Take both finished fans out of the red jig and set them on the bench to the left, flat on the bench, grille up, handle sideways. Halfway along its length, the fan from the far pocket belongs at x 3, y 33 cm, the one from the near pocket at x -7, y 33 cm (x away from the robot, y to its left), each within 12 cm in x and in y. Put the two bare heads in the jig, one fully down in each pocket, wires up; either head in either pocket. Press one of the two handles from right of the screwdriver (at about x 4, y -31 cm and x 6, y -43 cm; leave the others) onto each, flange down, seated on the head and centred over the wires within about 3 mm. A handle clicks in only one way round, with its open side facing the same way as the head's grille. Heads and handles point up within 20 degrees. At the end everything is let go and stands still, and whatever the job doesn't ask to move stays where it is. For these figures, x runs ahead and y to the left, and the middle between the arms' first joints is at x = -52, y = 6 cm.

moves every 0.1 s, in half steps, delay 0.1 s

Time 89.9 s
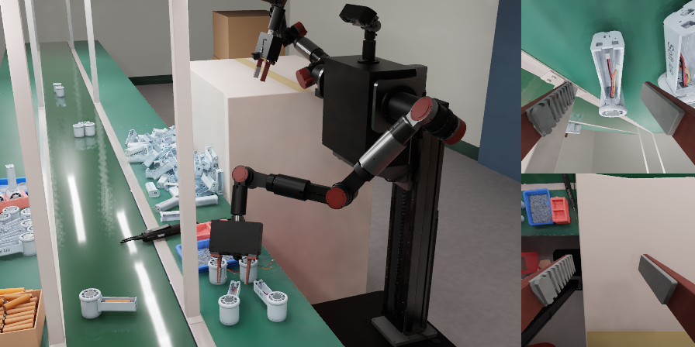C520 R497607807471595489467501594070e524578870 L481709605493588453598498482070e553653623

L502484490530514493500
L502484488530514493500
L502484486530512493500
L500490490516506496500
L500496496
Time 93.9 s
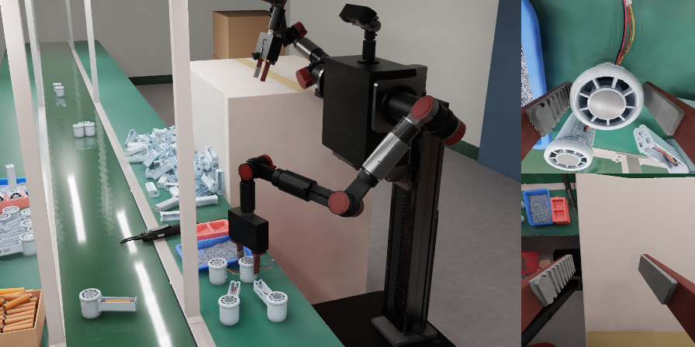C520 R497607807471595489467501594070e524578870 L490716638500600500561500421070e553651608

L500502500500500500460
L500500500500500500460
L500500500500500500460
L500500500500500500460
L500500500500500500460
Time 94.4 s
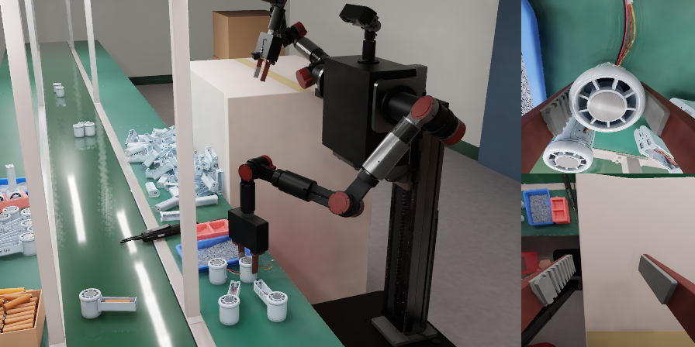C520 R497607807471595489467501594070e524578870 L490716638500600500561500421056e553651608

L500492500498494500490
L500482500498488502490
L502480502498480506490
L506482502496472508490
L510484502496470508490e519526517
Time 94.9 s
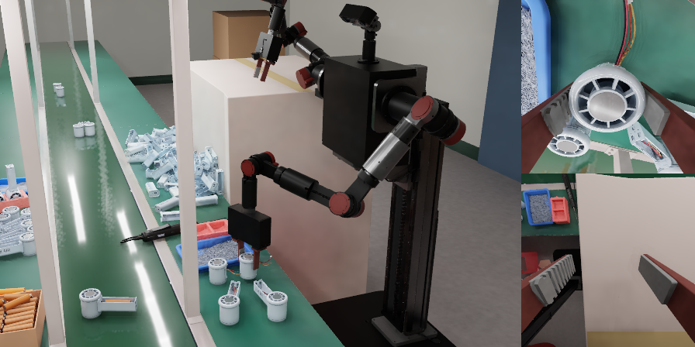C520 R497607807471595489467501594070e524578870 L491713638497600498570501429056e554653609

L510484504498470510490e519526521
L514484506498470510490
L516484506496470508490
L510492504498484504490
hold
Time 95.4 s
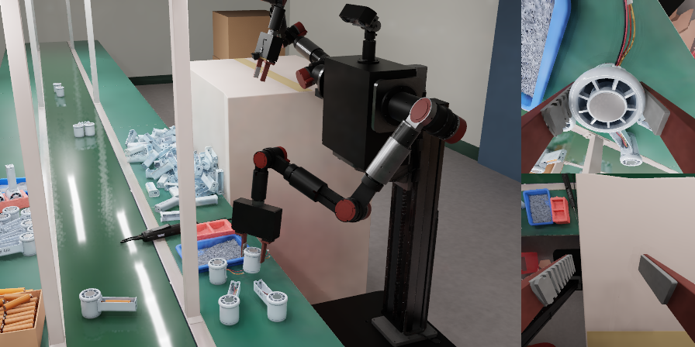C520 R497607807471595489467501594070e524578870 L494708639490599493587505451056e559658613

hold
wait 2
L498490510506496500490e496496502
L493466538522484501490e492492508
L490434568540472499490e486486516
L489400594552466498490e479480521
